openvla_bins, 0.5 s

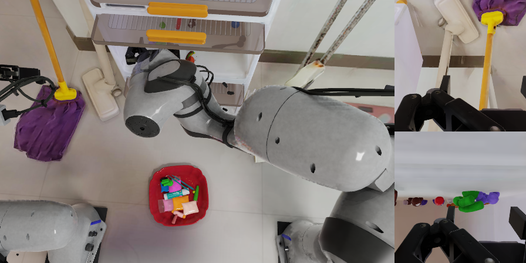R -119 -257 748, -4 -73 68, -100 2 -4, 72. L -438 -144 650, 2 -18 98, -100 -7 1, 89. Camera 969, 0 -33 -94

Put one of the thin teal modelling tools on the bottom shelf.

129 171 106 126 129 127 206 128 128 128 128 128 128 255
